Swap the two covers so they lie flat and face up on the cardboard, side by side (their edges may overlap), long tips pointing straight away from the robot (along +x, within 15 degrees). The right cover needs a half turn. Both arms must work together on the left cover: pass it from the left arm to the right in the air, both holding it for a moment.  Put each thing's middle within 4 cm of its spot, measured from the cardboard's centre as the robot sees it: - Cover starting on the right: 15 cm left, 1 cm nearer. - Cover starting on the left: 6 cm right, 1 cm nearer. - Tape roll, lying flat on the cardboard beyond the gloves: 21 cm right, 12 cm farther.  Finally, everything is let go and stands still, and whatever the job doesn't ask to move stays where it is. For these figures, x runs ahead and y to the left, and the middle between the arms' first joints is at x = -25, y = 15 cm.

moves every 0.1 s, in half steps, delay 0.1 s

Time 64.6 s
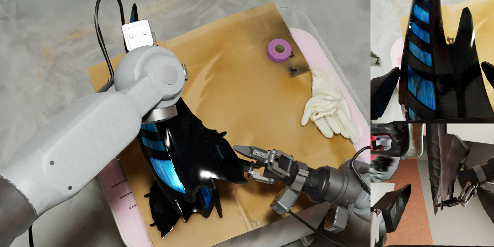C563 R518751360407474525523404484078e635696317 L482745393493588547598497520091e433661287

R483494505
R482496501
R483494503
R485494504
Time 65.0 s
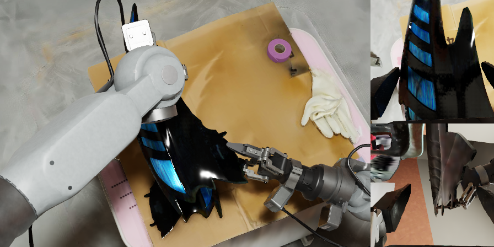C563 R516751361407474525523404484078e635696318 L482745393493588547598497520091e433661287

R485494504
R486496502
R492498501e499510496
Re501510494
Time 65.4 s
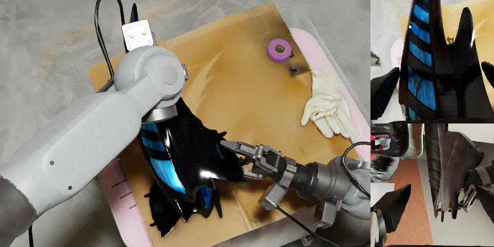C563 R513750361407474525523404484078e634697318 L482745393493588547598497520091e433661287

hold
hold
hold
R502502500500500500460
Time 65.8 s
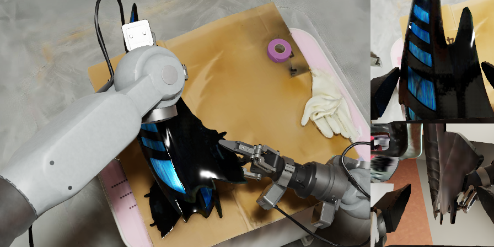C563 R512749361407473525523404484078e634698318 L482745393493588547598497520091e433661287

R502502500500500500460
R500500500500500500460
R500500500500500500460
R500500500500500502464
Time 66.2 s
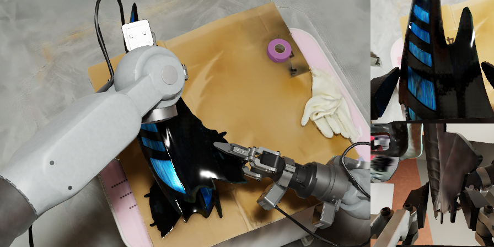C563 R513750361407473525523404484030e634698318 L482745393493588547598497520091e433661287

R500500500500500502478
R498498500500500500494
R498494500500500502495 L496502501
R498494498500500502495
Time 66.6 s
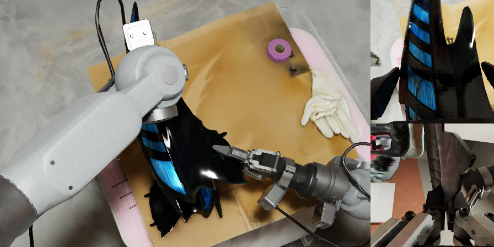C563 R513751361407474525523404485006e634698317 L483745393493588547598497520091e433661287

R498494498
R498494498
R498494498
R498496500
R500496500
R500496498
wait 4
L498500500500500500514
L498500500500500500511
